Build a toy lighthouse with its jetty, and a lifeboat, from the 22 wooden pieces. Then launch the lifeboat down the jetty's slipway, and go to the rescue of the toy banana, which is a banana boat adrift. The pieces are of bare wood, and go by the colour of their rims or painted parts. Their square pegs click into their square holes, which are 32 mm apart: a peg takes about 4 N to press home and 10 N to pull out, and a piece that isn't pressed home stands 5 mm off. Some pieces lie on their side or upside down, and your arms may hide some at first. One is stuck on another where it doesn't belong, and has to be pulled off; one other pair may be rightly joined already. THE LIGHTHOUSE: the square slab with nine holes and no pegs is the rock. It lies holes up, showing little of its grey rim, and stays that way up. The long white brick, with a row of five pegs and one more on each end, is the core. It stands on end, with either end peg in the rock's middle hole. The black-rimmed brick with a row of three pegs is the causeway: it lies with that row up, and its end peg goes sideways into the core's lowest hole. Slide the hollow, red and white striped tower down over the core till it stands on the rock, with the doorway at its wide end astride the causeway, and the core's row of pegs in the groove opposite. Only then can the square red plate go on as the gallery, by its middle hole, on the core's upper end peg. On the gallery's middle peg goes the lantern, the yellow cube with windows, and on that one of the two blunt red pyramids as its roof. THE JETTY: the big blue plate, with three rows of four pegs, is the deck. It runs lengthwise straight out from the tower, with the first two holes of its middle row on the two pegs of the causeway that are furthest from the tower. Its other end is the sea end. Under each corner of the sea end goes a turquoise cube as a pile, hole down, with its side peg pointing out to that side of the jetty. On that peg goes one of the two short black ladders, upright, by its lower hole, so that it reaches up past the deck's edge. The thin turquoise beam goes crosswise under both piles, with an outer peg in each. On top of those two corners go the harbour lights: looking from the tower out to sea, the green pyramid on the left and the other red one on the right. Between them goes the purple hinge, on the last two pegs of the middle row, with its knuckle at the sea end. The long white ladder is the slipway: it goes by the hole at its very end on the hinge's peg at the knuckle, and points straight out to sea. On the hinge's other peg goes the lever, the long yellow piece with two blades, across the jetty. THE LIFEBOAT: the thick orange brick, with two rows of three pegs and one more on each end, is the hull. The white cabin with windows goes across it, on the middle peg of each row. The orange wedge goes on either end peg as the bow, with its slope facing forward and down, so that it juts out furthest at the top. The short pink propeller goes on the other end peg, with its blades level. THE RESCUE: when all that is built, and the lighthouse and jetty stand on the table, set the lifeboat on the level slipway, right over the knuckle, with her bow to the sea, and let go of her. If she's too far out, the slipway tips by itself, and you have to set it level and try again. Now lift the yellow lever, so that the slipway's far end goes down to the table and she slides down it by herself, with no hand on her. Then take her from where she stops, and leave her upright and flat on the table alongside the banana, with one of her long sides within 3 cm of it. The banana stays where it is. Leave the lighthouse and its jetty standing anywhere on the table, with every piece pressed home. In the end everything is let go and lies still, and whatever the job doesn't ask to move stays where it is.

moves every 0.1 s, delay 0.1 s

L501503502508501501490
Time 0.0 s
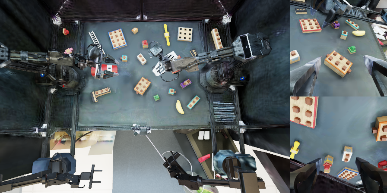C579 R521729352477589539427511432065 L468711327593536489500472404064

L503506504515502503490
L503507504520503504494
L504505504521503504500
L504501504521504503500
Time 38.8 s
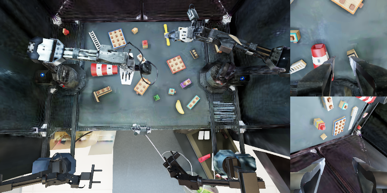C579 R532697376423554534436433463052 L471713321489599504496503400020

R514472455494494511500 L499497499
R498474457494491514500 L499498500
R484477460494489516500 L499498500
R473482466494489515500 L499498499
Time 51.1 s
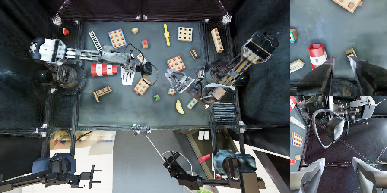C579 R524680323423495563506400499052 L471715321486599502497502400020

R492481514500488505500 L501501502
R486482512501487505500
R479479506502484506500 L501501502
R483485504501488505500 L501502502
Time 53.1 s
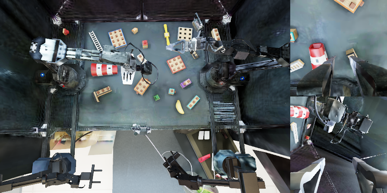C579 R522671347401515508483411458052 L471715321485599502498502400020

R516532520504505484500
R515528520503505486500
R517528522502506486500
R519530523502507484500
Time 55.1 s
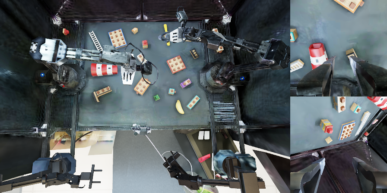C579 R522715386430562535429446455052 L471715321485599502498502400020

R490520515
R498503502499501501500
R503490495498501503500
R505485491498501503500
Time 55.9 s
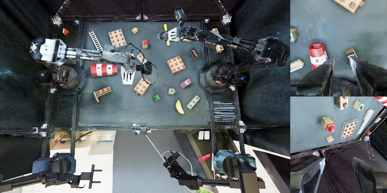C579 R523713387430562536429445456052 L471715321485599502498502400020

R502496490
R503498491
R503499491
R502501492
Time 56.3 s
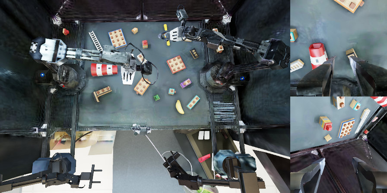C579 R524710385429560536430444456052 L471715321485599502498502400020

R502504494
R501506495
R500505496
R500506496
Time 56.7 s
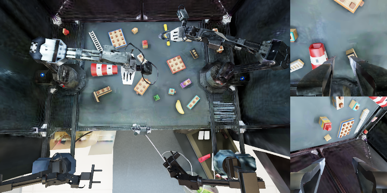C579 R524710385429560536430444456052 L471715321485599502498502400020

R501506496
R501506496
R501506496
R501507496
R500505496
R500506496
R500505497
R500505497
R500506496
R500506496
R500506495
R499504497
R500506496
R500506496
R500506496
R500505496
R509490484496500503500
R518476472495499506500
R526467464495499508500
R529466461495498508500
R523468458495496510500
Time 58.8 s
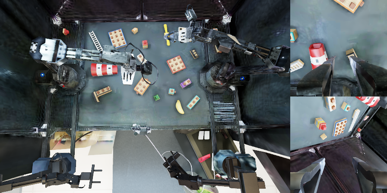C579 R532697375423554533436436456052 L471715321485599502498502400020

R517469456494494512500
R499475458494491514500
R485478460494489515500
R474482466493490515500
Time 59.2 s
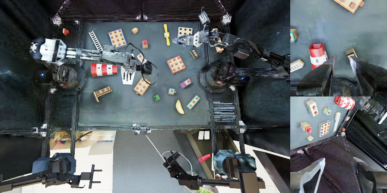C579 R534685362412540524453425454052 L471715321485599502498502400020

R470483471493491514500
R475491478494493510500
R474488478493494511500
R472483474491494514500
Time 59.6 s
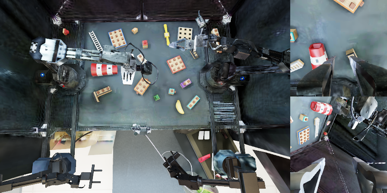C579 R526678353404526513470415456052 L471715321485599502498502400020

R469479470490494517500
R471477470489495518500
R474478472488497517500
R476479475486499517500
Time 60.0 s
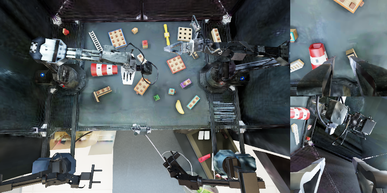C579 R517670343400507506492407464052 L471715321485599502498502400020

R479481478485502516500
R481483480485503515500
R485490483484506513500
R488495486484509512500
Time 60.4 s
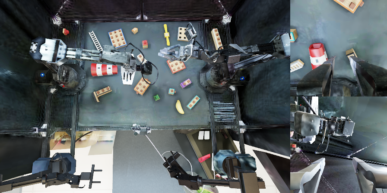C579 R511663336401489510509402481052 L471715321485599502498502400020

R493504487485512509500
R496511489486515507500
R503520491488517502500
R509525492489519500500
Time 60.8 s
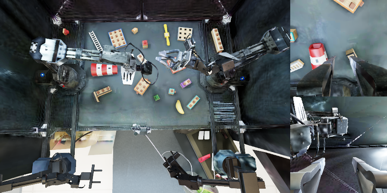C579 R511666333406483529516401496052 L471715321485599502498502400020

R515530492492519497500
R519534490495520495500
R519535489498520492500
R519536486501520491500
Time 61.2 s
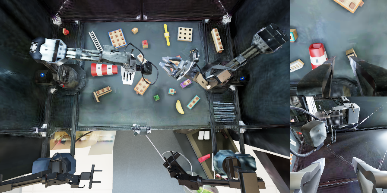C579 R518676331415491552511401500052 L471715321485599502498502400020

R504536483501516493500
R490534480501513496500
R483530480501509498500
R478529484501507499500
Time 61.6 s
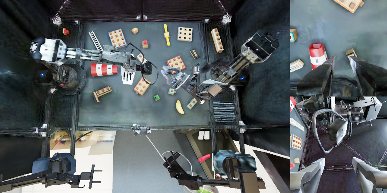C579 R517687325425495566504400497052 L471715321485599502498502400020

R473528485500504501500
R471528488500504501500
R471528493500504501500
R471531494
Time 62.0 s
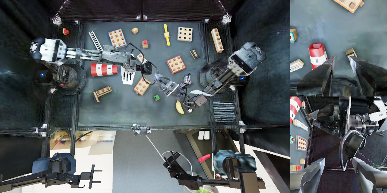C579 R508697320429495570504400497052 L471715321485599502498502400020

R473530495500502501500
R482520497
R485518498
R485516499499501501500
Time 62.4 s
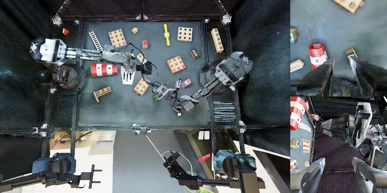C579 R501705319430494571504400496052 L471715321485599502498502400020

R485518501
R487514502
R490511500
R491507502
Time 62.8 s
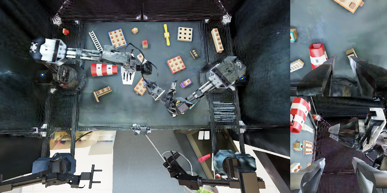C579 R497710319431494572504400496052 L471715321485599502498502400020

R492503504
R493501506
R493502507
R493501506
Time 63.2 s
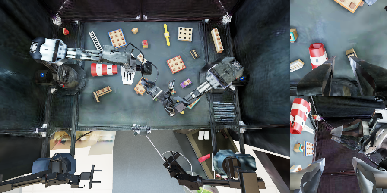C579 R495711321431494572504400496052 L471715321485599502498502400020

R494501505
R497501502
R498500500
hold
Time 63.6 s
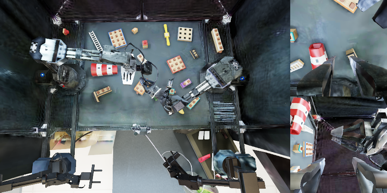C579 R493711322431494572505400496052 L471715321485599502498502400020

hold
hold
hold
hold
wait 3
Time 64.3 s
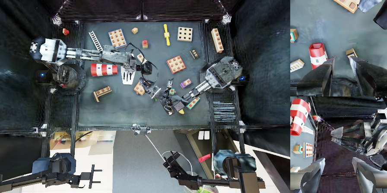C579 R493711322431494572505400497052 L471715321485599502498502400020

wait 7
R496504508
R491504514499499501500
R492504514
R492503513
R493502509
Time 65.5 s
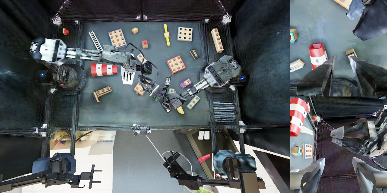C579 R490712326431494572506400498052 L471715321485599502498502400020

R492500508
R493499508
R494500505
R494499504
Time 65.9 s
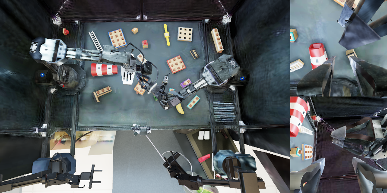C579 R488712329431494572506400498052 L471715321485599502498502400020

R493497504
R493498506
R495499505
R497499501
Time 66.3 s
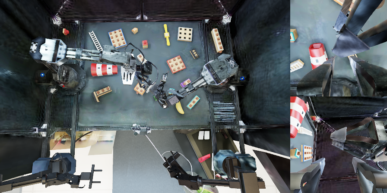C579 R486712331431494572506400498053 L471715321485599502498502400020

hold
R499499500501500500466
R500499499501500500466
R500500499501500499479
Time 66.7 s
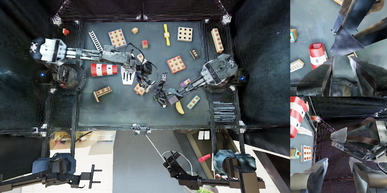C579 R485712331430494571506400498023 L471715321485599502498502400020

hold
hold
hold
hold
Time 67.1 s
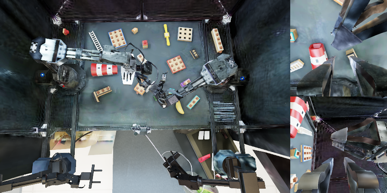C579 R485712331430494571506400497020 L471715321485599502498502400020

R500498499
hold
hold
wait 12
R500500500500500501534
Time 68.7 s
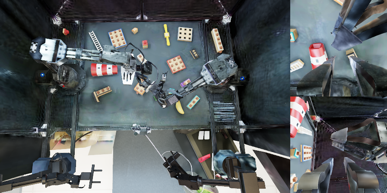C579 R485712331430494572505400497020 L471715321485599502498502400020

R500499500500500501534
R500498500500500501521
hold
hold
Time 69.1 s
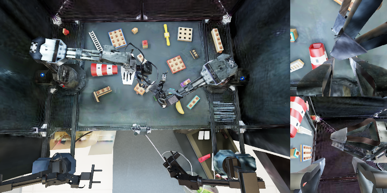C579 R485712331431494572506400497052 L471715321485599502498502400020

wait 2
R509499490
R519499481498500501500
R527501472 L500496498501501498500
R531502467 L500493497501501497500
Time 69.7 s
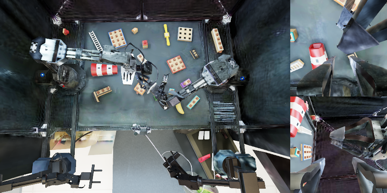C579 R490711326431494572507400498052 L471715322486599502498502400020

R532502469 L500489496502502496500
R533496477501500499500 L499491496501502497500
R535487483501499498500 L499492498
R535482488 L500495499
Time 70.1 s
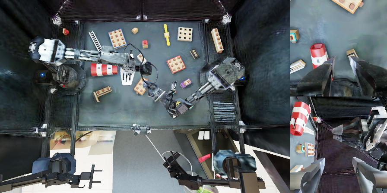C579 R500709316430494571507400499052 L471714321488599504496503400020

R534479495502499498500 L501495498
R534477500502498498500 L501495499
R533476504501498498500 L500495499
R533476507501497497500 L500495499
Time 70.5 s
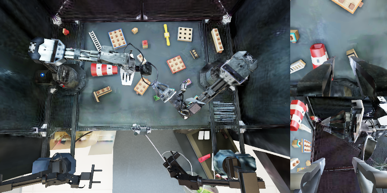C579 R511700315428494570507400499052 L471714321488599504496503400020

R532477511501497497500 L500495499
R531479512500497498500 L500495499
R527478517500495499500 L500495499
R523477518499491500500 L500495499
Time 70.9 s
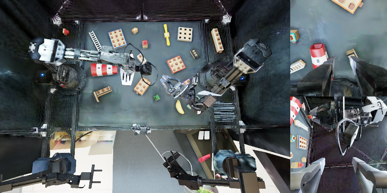C579 R521690320426495567507400501052 L471714321488599504496503400020

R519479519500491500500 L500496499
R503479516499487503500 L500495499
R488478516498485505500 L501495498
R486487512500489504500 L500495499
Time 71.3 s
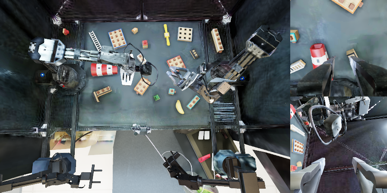C579 R524679325417493555513401507052 L471714321488599504496503400020

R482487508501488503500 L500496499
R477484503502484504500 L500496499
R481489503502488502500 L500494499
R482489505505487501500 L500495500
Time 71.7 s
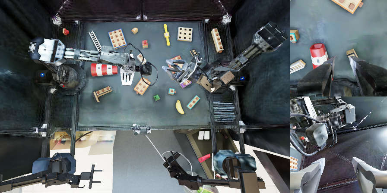C579 R517671329410487543519402510052 L471714321488599504496503400020

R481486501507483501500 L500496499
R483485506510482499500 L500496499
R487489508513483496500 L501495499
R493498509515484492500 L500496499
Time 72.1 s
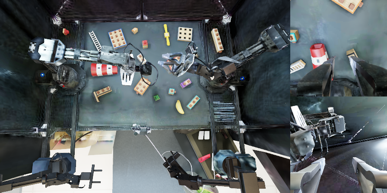C579 R512662330404481522521402505052 L471714321488599504496503400020

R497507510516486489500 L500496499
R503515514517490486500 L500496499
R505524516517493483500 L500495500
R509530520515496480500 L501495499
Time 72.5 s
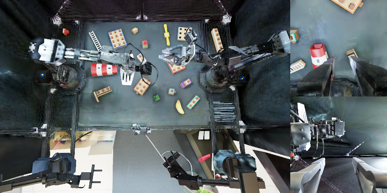C579 R514661334401489505511401488052 L471714321488599504496503400020

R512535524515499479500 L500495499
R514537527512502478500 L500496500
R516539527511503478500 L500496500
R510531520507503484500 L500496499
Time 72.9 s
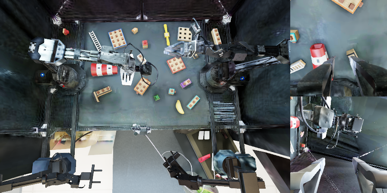C579 R520669343401509505490405472052 L471714321488599504496503400020

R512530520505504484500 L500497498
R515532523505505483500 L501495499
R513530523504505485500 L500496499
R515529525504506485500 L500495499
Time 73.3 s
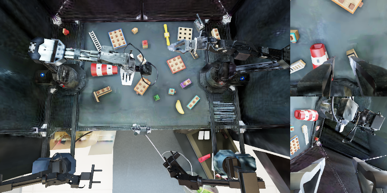C579 R526676350403523511475410465052 L471714321488599504496503400020

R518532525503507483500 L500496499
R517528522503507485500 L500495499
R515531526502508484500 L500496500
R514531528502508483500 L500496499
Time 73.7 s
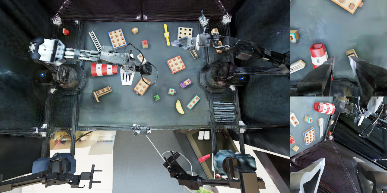C579 R533682357409535520459417462052 L471714321488599504496503400020

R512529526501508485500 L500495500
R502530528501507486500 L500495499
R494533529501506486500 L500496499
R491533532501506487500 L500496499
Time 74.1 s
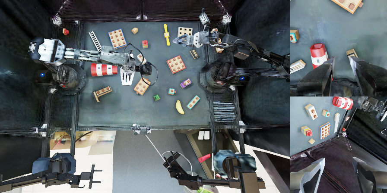C579 R536691367417548529444426463052 L471714321488599504496503400020

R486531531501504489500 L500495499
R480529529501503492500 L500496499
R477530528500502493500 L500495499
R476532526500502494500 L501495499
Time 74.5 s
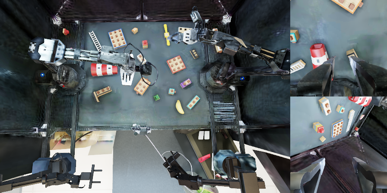C579 R531701376424556533435434463052 L471714321488599504496503400020

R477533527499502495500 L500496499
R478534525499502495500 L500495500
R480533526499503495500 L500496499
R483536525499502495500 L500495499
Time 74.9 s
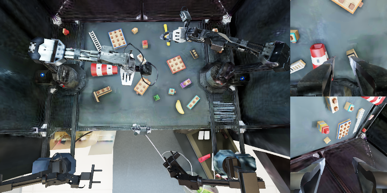C579 R524711384429561535430438464052 L471714321488599504496503400020

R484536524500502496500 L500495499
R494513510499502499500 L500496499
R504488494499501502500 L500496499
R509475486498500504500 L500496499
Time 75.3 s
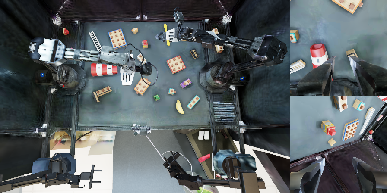C579 R522716388430562536428440464052 L471714321488599504496503400020

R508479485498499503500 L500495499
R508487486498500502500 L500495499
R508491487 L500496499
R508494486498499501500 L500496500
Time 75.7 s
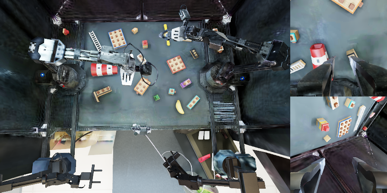C579 R525707383427558536432437464052 L471714321488599504496503400020

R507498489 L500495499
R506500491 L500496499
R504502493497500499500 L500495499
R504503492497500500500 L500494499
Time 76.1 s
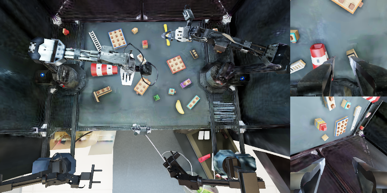C579 R527704381426557535433436463052 L471714321488599504496503400020

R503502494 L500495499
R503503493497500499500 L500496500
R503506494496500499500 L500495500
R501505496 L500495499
